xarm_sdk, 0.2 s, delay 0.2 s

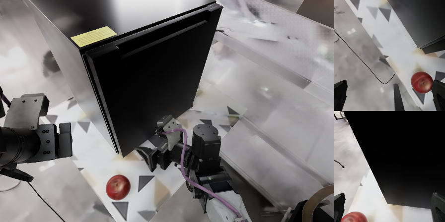R 295 -34 226, 64 70 -30, 68 -71 -19, 88. L 272 202 319, 49 3 -87, 2 -100 -2, 90. Camera 53 -3 697, 58 -18 -80, -18 -98 8
right.set_servo_cartesian([295.3, -34.5, 225.8, -147.4, -69.4, 13.2])
right.set_gripper_position(839)
left.set_servo_cartesian([271.6, 201.5, 318.9, -178.5, -29.3, 0.4])
left.set_gripper_position(850)

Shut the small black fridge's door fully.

finish()
